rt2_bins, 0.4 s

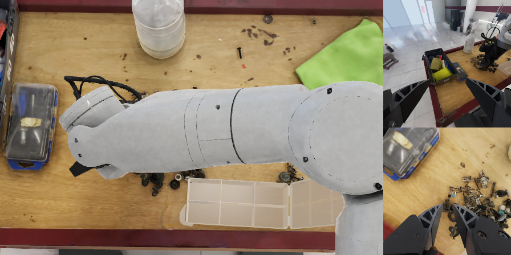R 351 111 50, 14 11 -98, 62 -79 0, 22. L 259 414 233, 75 -30 -59, -39 -92 -2, 90. Camera 162 -24 918, 26 0 -96, 2 -100 0

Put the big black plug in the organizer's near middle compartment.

0 131 130 112 129 128 126 192 128 128 128 128 128 128 0
